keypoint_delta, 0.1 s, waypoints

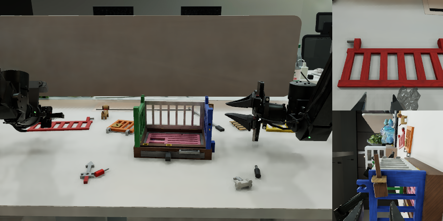R 175 245 732, -95 1 32, 2 100 2, 29. L -368 296 775, -6 50 86, 100 1 7, 25. Camera 343, 0 32 95, 100 0 0

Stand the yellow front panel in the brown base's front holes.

R531475481527535566551531574 L501501500502500500493499499
